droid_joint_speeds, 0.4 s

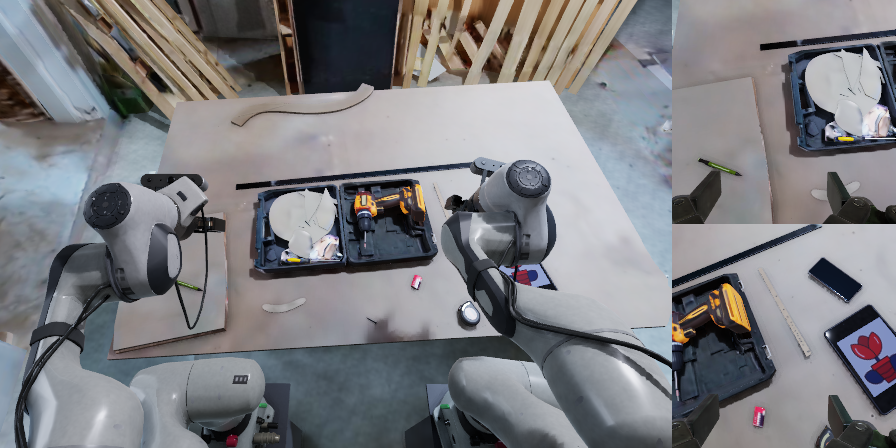R joints -7 -46 10 -159 2 138 18, 417 -306 352, 42 -10 -90, -31 -95 -4, 88. L joints 5 -64 5 -161 2 124 8, 346 361 408, 47 0 -88, -1 -100 -1, 87. Camera -127 21 1122, 56 2 -83, 1 -100 -2

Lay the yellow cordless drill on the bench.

[-0.53, 0.98, 0.78, 0.72, -0.35, -0.07, 1.35, 0.00, 0.00, 0.00, 0.00, 0.00, 0.00, 0.00, 0.00, 0.00]
